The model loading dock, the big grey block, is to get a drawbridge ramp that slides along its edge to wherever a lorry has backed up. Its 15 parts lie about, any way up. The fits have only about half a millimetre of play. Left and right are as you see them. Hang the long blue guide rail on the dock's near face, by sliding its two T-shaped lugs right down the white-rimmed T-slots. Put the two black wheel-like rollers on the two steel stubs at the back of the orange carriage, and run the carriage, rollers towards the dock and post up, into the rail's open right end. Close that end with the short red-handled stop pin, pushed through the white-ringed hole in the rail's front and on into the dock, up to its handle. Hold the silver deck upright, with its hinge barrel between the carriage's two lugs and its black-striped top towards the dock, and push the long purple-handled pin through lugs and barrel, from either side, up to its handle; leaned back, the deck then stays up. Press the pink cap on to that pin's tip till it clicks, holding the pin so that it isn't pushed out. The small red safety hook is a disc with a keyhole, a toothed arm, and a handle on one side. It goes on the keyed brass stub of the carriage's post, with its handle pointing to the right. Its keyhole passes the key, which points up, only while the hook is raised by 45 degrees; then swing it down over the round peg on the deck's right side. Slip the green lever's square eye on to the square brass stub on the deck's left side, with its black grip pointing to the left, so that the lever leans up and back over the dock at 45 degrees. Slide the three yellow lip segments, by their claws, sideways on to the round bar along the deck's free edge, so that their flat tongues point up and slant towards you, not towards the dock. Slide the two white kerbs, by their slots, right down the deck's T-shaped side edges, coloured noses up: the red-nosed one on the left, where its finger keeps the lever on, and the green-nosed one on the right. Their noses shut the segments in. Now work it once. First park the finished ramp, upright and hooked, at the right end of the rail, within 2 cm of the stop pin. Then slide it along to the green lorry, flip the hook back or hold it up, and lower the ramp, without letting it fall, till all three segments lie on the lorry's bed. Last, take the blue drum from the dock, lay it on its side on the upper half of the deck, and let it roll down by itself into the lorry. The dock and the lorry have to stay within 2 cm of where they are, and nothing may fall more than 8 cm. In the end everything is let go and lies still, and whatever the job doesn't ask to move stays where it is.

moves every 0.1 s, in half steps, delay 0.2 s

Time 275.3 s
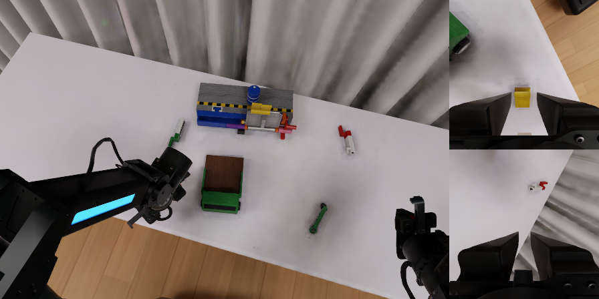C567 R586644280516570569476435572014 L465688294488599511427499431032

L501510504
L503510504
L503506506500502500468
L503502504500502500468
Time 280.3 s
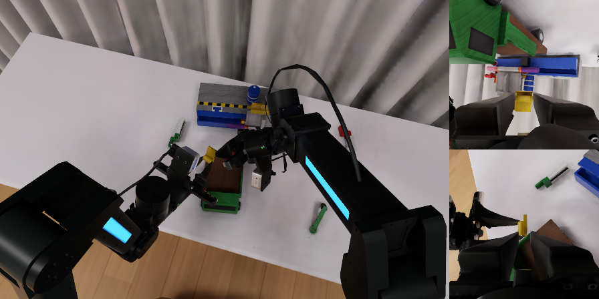C567 R498661318425566510554552566014 L493668315556537575418510556022

R492508503
R492508503
R492510503
R492512503
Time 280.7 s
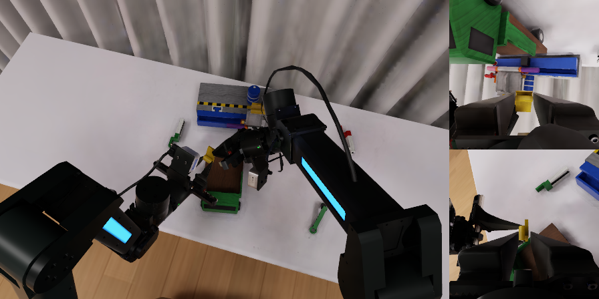C567 R496661318425566510554551567014 L493668315556537575418510556022

R494508503502502498486
R497504505502502498486
R496500501502500500495
hold
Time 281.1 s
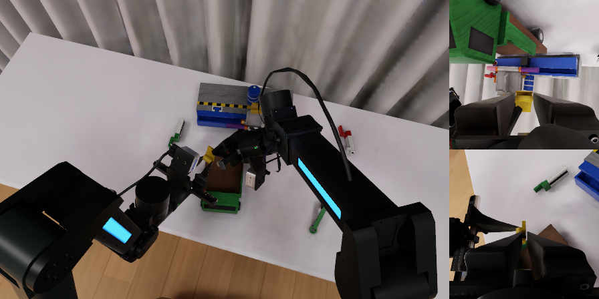C567 R495663319426566511555550567005 L493668315556536575418510556022

hold
hold
hold
hold
hold
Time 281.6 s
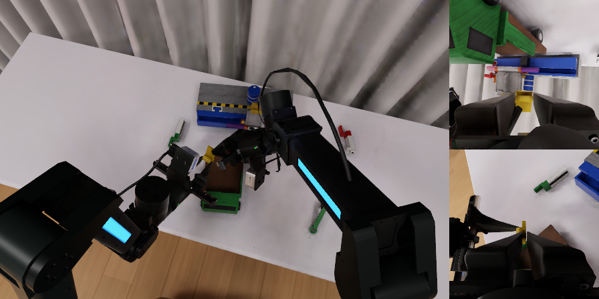C567 R495663319426566511555550567004 L493668315556537575418510556022

L500500502500498502514
L500500502500498500511
L500500500500500500509
hold
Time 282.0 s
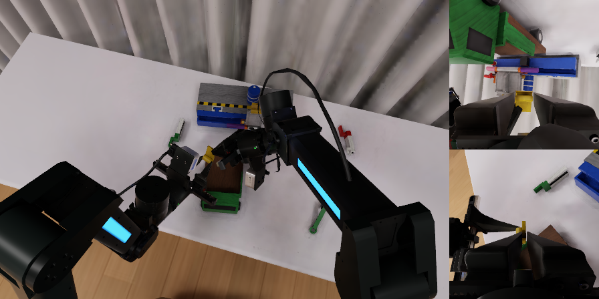C567 R495663319426566512555550567004 L493668315555537575418509556028

hold
hold
L494498491
L489494484
L494492489
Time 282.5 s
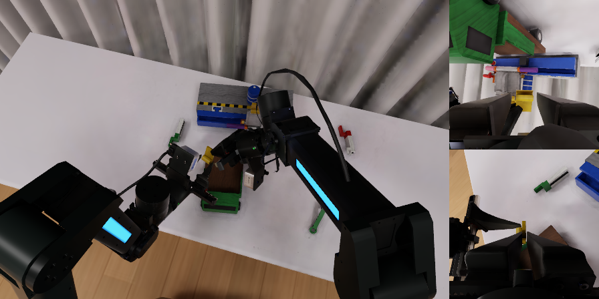C567 R495663319426567512555549567004 L493668315555537575418510556032

L494492491
L492492489
L492492489
L492492489
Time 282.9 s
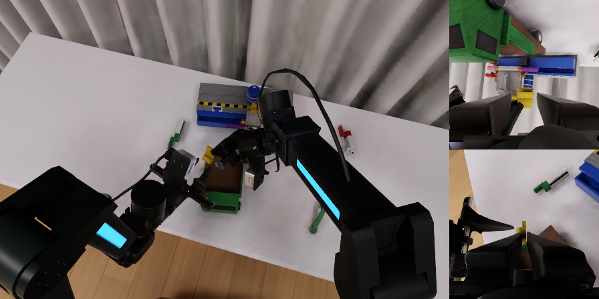C567 R495663319426566512555550567004 L491667312555537575418510556032

L492494489
L492492489
L494494491
L497496494
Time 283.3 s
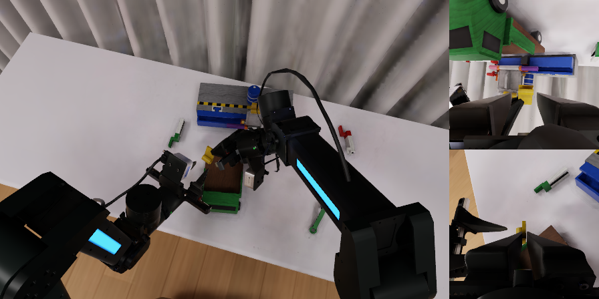C567 R495663319426566512555550567004 L490666310555537575418510556032

hold
hold
hold
hold
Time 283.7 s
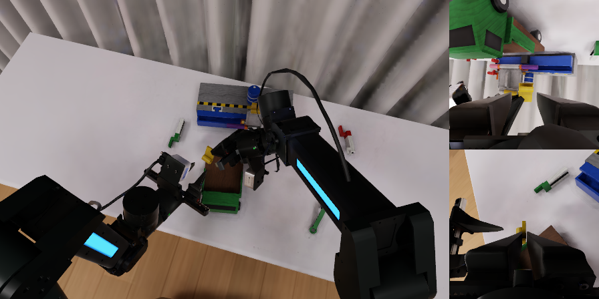C567 R495663319426566512555550567004 L489665309556537575418510556032

R516486501 L490494490
R533474500 L478488480500498502500
R558456504 L456482484495490507500
R568446504 L440480493492484512500
R582438505 L412480498484476515500
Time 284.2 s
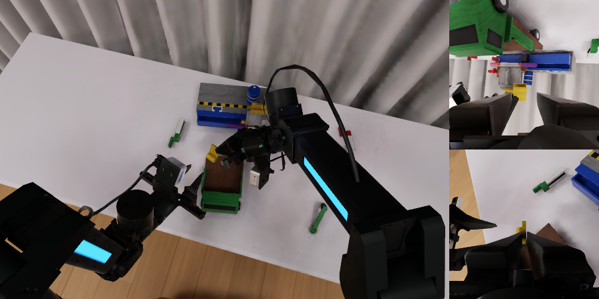C567 R499660319426566512555550567004 L487663307555536575418509556032

R588436504 L394480497477472519500
R597440506509490496496 L383478495473468521500
R597444508519484492496 L380480492469468522500
R597458517536472487496 L380480490467470518500
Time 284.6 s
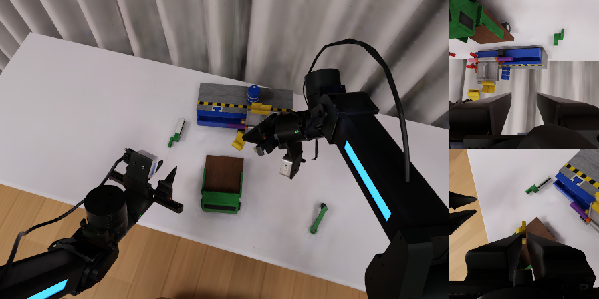C567 R515647322426566514555548568004 L470655308540544580409506542032

R595472521548462483496 L382476489468470516500
R593484528555456480496 L398478488472476511500
R589492530557454477496 L410478488475480509500
R580506534558452475496 L431480490479484506500
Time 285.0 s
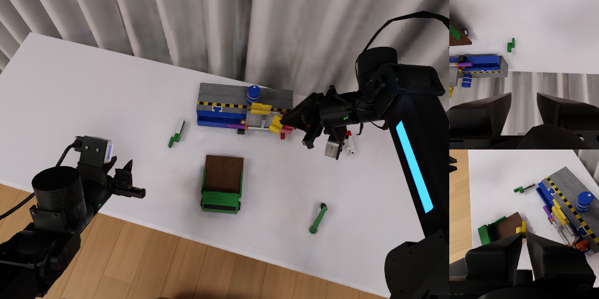C567 R534637327428566519545525586004 L448648308518560578402502521032

R572516536558452475496 L446480494482488503500
R545550545543462480496 L473490495490494502500
R522578553530474484496 L491498496
R494592544512486490496
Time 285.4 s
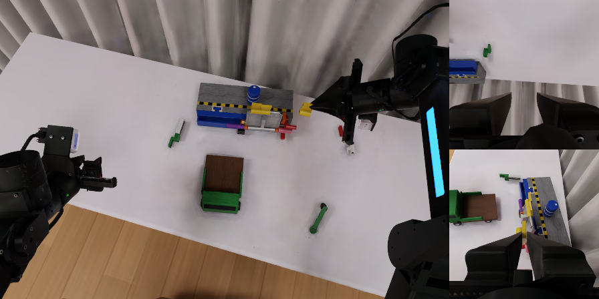C567 R548637335430567525521486597004 L435644307507569572400500510032

R476582537507492493496
R462550527505496495496
R459534518
R473518509
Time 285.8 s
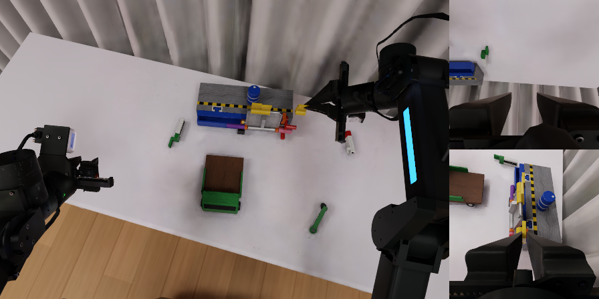C567 R547651342431568524512477597004 L434645307507570571400500509032

R491504508 L500496502
R507500505 L500496502
R507504503
R505506503
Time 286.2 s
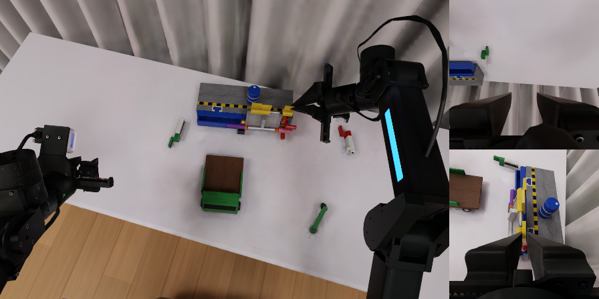C567 R541653343431568524510477597005 L434644307507570571400500509032

R505504503
R502504502
hold
hold
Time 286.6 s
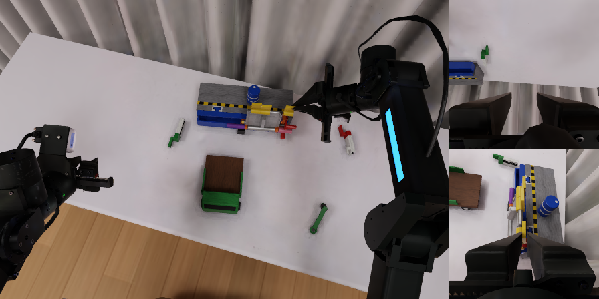C567 R542654343431569524511477597005 L434644307507570571400500509032

hold
hold
R494502501
R488502502502500502496
R490502502
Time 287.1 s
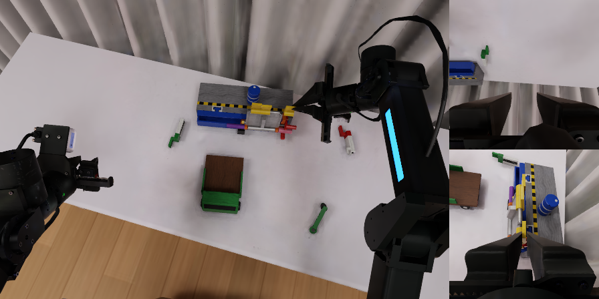C567 R542654344432569524511477597005 L434644307507570571400500510032

R494498503
R496498501
hold
hold
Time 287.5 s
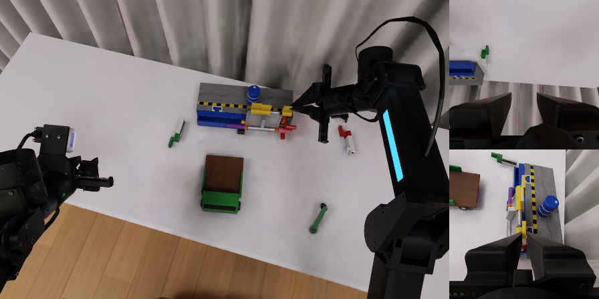C567 R541655344432569525511476596005 L434644307507570571400500510032

R498498498500498502496
R500496498501496504496
hold
R502504498
R502510498
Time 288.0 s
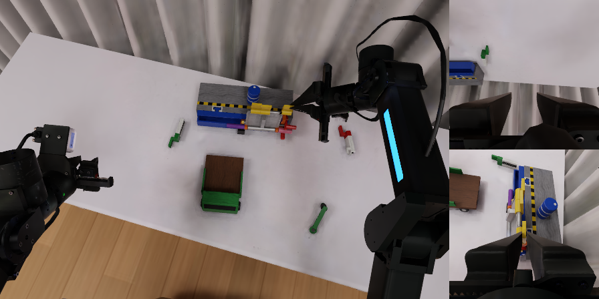C567 R541653344431568525510475596005 L434644307507570571400500510032

R500508498
R500508498
R500504500
hold
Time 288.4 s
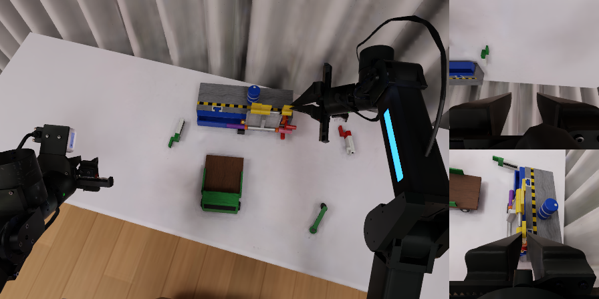C567 R541654344430567524510476596005 L434644307507570571400500510032

hold
hold
hold
R498500500
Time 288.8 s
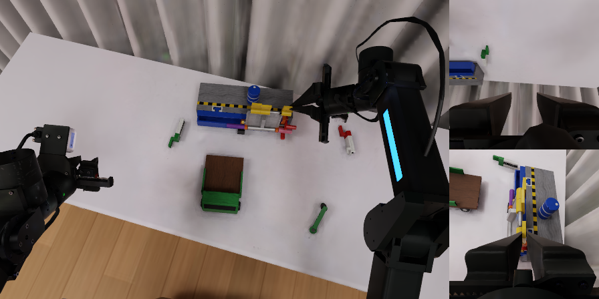C567 R541654344430567524510476596005 L434644307507570571400500510032

R496500501
R492500499
R490500500
R490498500
R490496502
R490496502
R490496502
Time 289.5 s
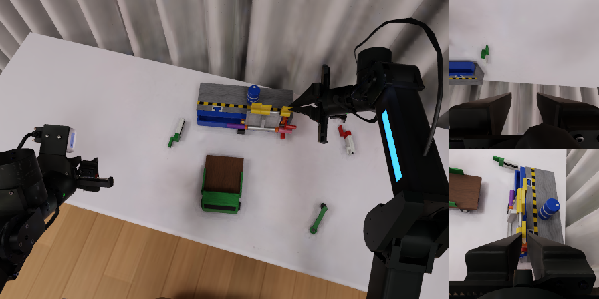C567 R540655344430567524510476596005 L434644307507570571400500510032

R490498502
R488498502
R488498502
R488500502
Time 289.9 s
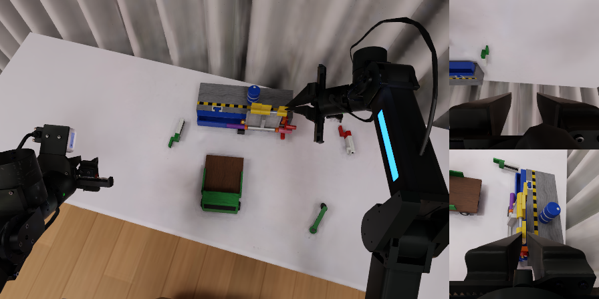C567 R538655344430567524510476597005 L434644307507570571400500510032

R488498502
R486498503
R484500501
R486500503
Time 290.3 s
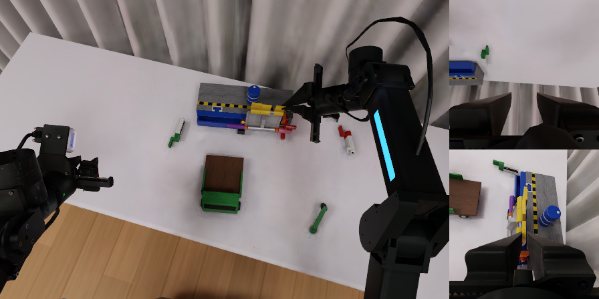C567 R536655344429567524510476597005 L434644307507570571400500510032

R492500501
R496500501
hold
hold
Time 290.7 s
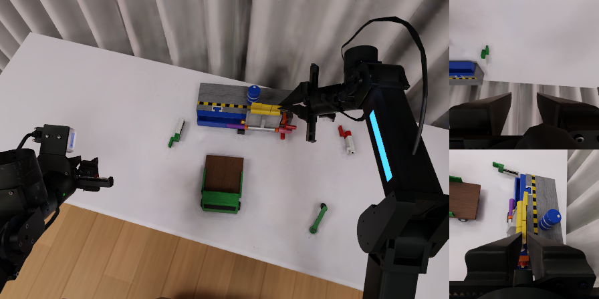C567 R534655344429567524510476596005 L434644307507570571400500510032

hold
hold
hold
hold
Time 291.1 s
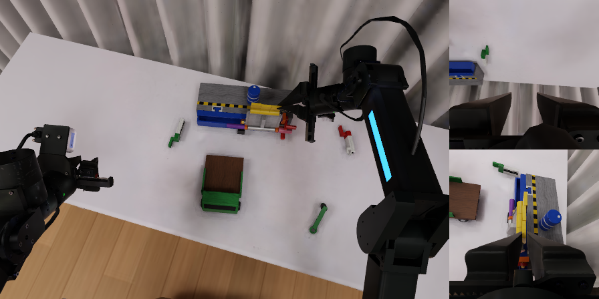C567 R534655344430567524510476596005 L434644307507570571400500510032

hold
R500500500500500498514
R500500500500500498511
R500498500500500500507
hold
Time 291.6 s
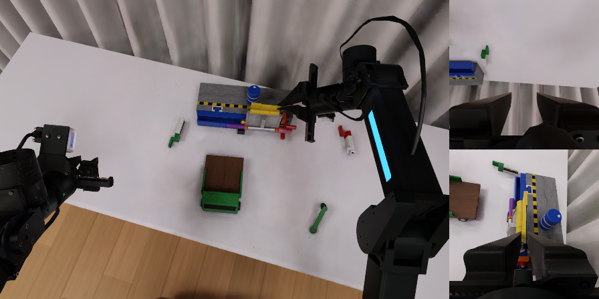C567 R534655344431568524510476597010 L434644307507570571400500510032

hold
hold
hold
hold
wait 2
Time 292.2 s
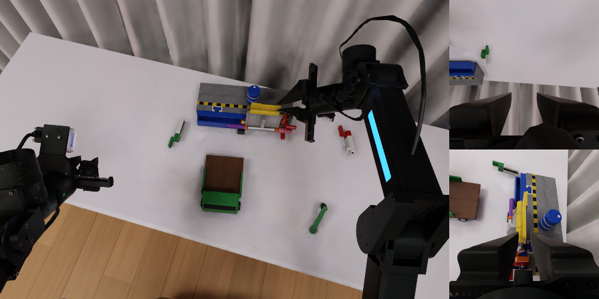C567 R533655344431568524510476596014 L434644307507570571400500510032

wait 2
R511490496
R523480492
R534478484499498496508
R536480475501494492508
R532504451503482481505
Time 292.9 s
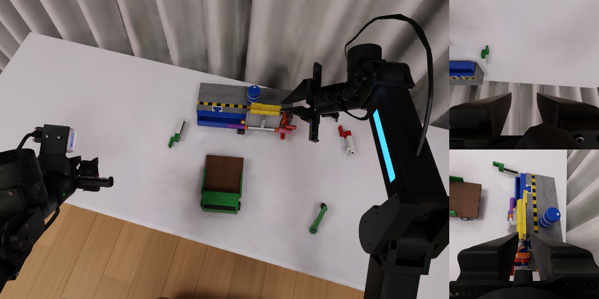C567 R536653343430568524510476597016 L434644307507570571400500510032

R532528431503472471500
R537550412501460463500
R543558403499452460500
R548560396497444462500
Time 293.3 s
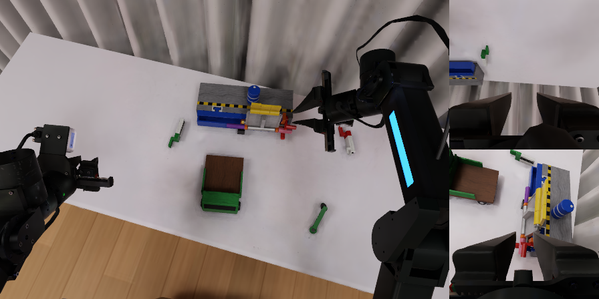C567 R542654334436575517497475597021 L434644307507570571400500510032

R547560392495438464500
R547558392493434471500
R547556392489430476500
R549554391487428482500
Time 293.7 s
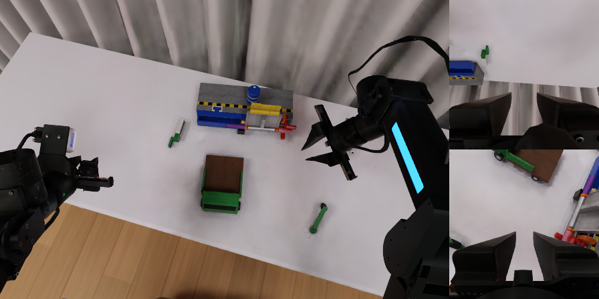C567 R550665315451587495460483590021 L434644307507570571400500510032

R549552391483426485500
R543546403482432491500
R537540414483438495500
R519542438488460500500
